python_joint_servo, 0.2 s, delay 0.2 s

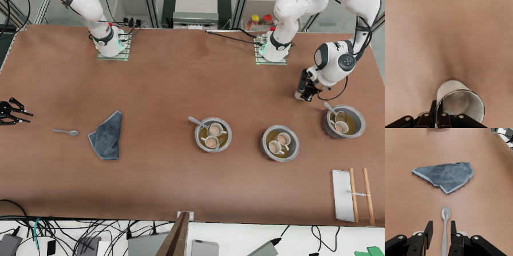R joints -52 35 18 -91 29 99 -131, 560 -758 189, 9 71 -70, 99 -11 1, 30. L joints 16 0 4 -160 14 155 113, 332 645 55, -11 4 -99, -95 29 12, 7. Camera 881 24 1037, -32 -1 -95, -3 100 0
right.servo_j([-0.902, 0.604, 0.308, -1.586, 0.510, 1.721, -2.284])
right.gripper.move(0.030)
left.servo_j([0.279, -0.007, 0.077, -2.797, 0.247, 2.703, 1.966])
left.gripper.move(0.007)

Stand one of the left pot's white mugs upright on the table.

right.servo_j([-0.902, 0.604, 0.308, -1.586, 0.510, 1.721, -2.285])
left.servo_j([0.274, -0.011, 0.079, -2.803, 0.240, 2.704, 1.967])
left.gripper.move(0.003)
